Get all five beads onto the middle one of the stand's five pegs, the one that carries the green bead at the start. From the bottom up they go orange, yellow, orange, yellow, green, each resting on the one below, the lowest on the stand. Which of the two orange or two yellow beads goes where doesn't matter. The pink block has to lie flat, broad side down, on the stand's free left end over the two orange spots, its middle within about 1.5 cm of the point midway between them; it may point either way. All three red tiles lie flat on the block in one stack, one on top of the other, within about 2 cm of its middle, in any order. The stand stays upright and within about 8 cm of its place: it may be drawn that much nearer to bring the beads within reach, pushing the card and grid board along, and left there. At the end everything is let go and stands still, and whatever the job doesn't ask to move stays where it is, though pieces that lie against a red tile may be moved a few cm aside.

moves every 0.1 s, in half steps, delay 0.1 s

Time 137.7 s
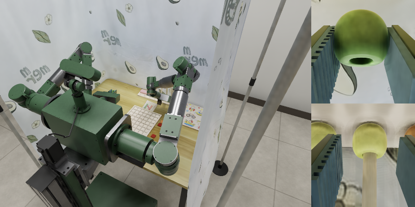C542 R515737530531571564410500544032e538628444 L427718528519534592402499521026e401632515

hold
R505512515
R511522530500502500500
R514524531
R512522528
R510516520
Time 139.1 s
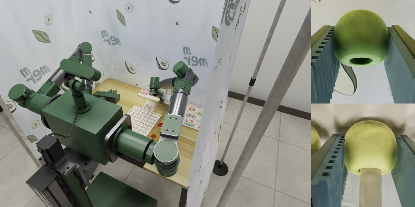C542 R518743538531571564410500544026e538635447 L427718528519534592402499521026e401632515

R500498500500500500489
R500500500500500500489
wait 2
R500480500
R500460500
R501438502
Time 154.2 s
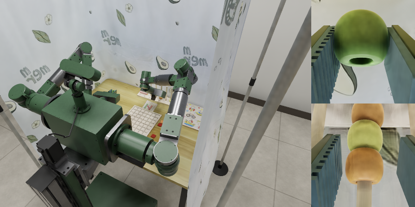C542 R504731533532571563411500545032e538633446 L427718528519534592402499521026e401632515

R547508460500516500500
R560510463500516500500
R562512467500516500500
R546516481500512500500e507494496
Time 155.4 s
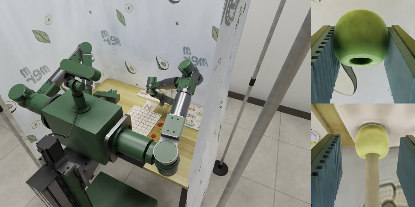C542 R522737525542571557419500559032e543633444 L427718528519534592402499521026e401632515

hold
R508510516
R515520530
R518524531
R518522527
R514516520
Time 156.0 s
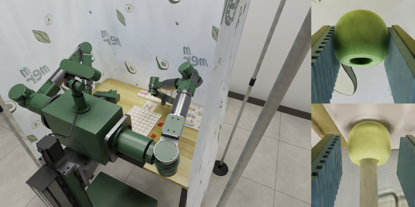C542 R525741530542571557419500559032e543637445 L427718528519534592402499521026e401632515

R509512513e492508506
R504506507e491502505
hold
hold
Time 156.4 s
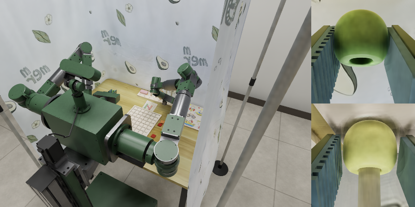C542 R527743533542571557419500559032e543638446 L427718528519534592402499521026e401632515

hold
R502500499500502500482
R500500500500502500482
R500500500500500500489
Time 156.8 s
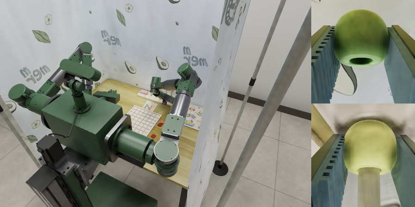C542 R527743533542571557419500559026e543638446 L427718528519534592402499521026e401632515

R500500500500500500489
R500500500500500500489
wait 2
R502480499
R502460499
R501438502
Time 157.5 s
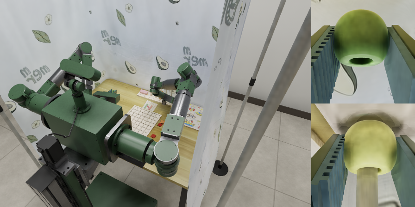C542 R526741533542571557419501559026e543637445 L427718528519534592402499521026e401632515

R504422503
R504414503
R504410503e490432476
R502412504e487432475
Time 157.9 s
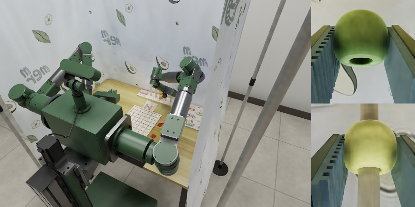C542 R527725533542571557419500559026e544626441 L427718528519534592402499521026e401632515

R502412504
R492430502502498499490
R483448502502494499490
R458468501500484500490
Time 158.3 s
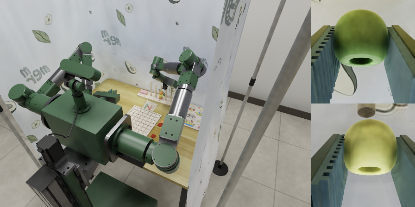C542 R526708534541570558418501558026e542615436 L427718528519534592402499521026e401632515

R436484501500476500490
R434490502500474500490
R438496502500476500490
R456508506500484500490e479494504
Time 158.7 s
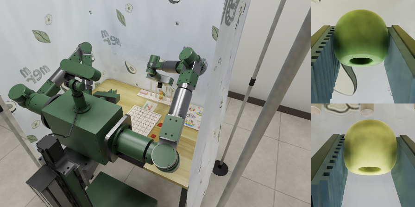C542 R514705534531571563410501544026e541612435 L427718528519534592402499521026e401632515

R472520512500492500490e476502510
R486520512
R492518511
R495514507
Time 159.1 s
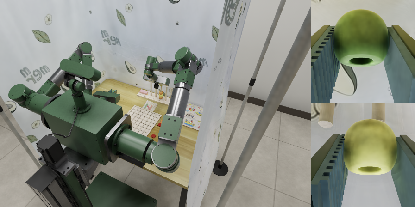C542 R508707536527571565408501538026e538612436 L427718528519534592402499521026e401632515

R496510504
R499504503
hold
hold
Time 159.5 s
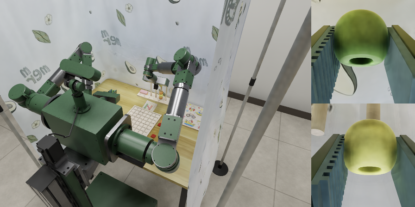C542 R508709537527571565408501538026e537615438 L427718528519534592402499521026e401632515

hold
R501506511
R505510522
R505508520
R504506516
R501504511
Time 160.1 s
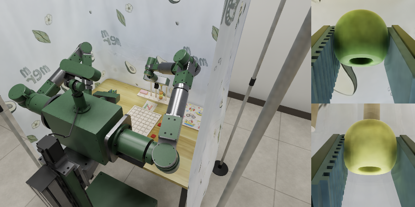C542 R509711541528570565408500538026e537617439 L427718528519534592402499521026e401632515

R501504506
hold
hold
hold
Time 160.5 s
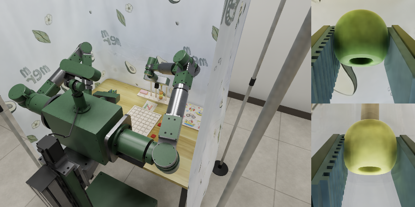C542 R509711542528570565408500538026e537618440 L427718528519534592402499521026e401632515

hold
R499504498
R497506499
R498512501
R500516500
R499528498
R500536500
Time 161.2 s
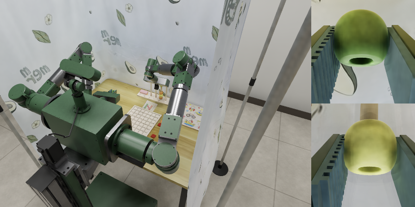C542 R509714542528570565408501538026e536620441 L427718528519534592402499521026e401632515

R497540499
R499542498
R500534500
R497526499
